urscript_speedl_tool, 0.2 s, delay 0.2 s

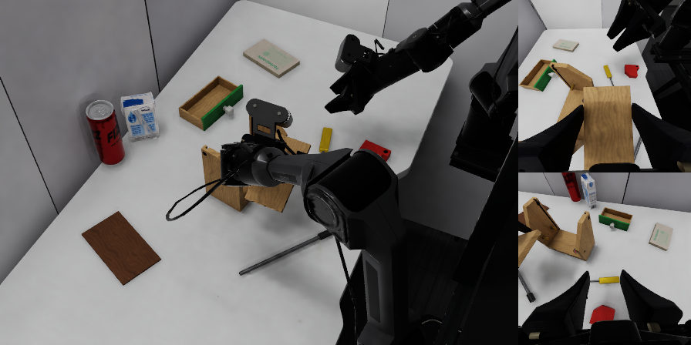R 146 871 921, -68 71 17, 25 1 97, 45. L 41 876 771, 35 67 66, 90 -3 -45, 75. Camera 1023, 0 77 64, 100 0 0

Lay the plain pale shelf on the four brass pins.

speedl(in_tool([0.000, 0.000, 0.000, 0.00, 0.00, 0.00]), a=5) # right
rq_move(137) # right
speedl(in_tool([0.011, -0.010, 0.031, -0.13, 0.08, 0.15]), a=5) # left
rq_move(98) # left
